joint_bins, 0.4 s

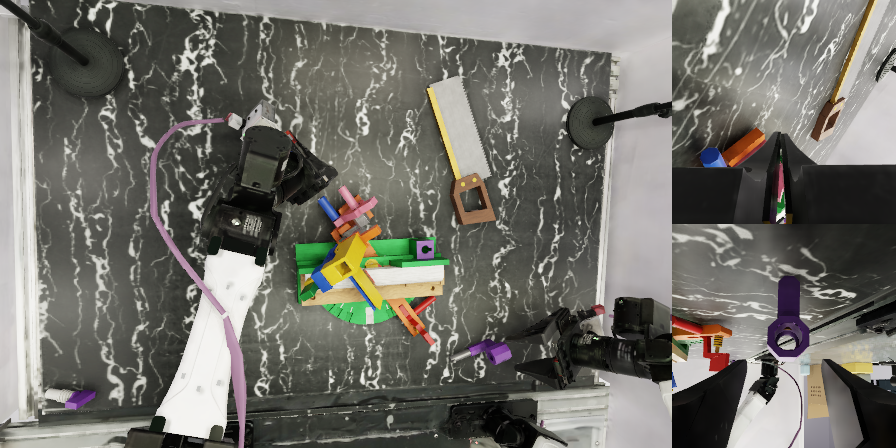R joints -25 92 56 -75 -20 39, 177 -300 80, -16 44 -89, -93 -37 -2, 58. L joints -13 128 98 -21 26 -61, 509 77 76, 45 -57 -69, 43 -54 72, 0. Camera 458 179 723, -6 -18 -98, 2 -98 18

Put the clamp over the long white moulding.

128 128 128 128 128 128 161 128 128 128 128 128 128 0
